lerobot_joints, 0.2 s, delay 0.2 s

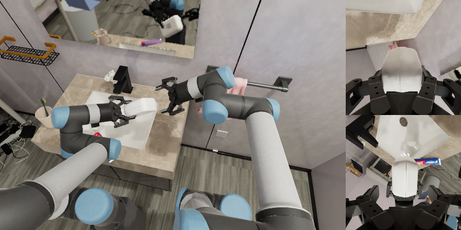R joints -187 -108 121 -101 -35 52, 384 41 313, 8 81 -58, -84 -26 -47, 85. L joints -188 -103 148 -184 -129 -119, 385 171 236, 49 -71 -50, 84 26 47, 55. Camera -104 -26 945, 55 1 -83, 4 -100 1
{"right_j1.pos": -186.7, "right_j2.pos": -107.7, "right_j3.pos": 120.8, "right_j4.pos": -101.1, "right_j5.pos": -35.5, "right_j6.pos": 52.3, "right_grip.pos": 100, "left_j1.pos": -188.3, "left_j2.pos": -103.5, "left_j3.pos": 147.8, "left_j4.pos": -184.3, "left_j5.pos": -129.2, "left_j6.pos": -119.2, "left_grip.pos": 65}

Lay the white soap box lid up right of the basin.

{"right_j1.pos": -185.2, "right_j2.pos": -107.3, "right_j3.pos": 121.1, "right_j4.pos": -103.5, "right_j5.pos": -36.1, "right_j6.pos": 54.6, "right_grip.pos": 100, "left_j1.pos": -188.2, "left_j2.pos": -103.5, "left_j3.pos": 147.7, "left_j4.pos": -184.3, "left_j5.pos": -129.2, "left_j6.pos": -119.2, "left_grip.pos": 18}
